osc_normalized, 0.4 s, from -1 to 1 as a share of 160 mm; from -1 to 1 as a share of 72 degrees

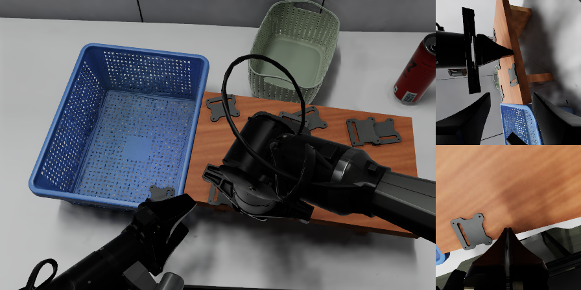R 211 -35 132, 15 -6 -99, -38 -93 1, 0. L 178 68 151, 70 -64 -32, -26 19 -95, 58. Camera -2 11 691, 48 2 -88, 5 -100 0

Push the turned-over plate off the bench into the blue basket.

[0.000, -0.002, 0.001, 0.000, 0.000, 0.000, 1.00, 0.000, 0.000, 0.000, 0.000, 0.000, 0.000, -0.17]
